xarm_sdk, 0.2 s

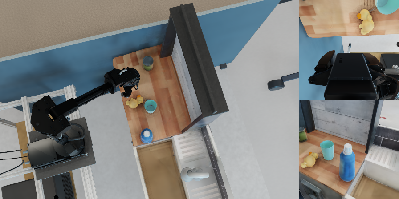R 244 135 148, -21 13 -97, -12 -99 -11, 51. Camera 245 -163 1109, 8 22 -97, 96 -29 1
arm.set_servo_cartesian([244.2, 134.8, 148.4, -173.8, 12.7, -5.8])
arm.set_gripper_position(850)

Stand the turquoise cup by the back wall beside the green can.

arm.set_servo_cartesian([245.6, 131.6, 150.1, -174.0, 12.3, -6.1])
arm.set_gripper_position(465)
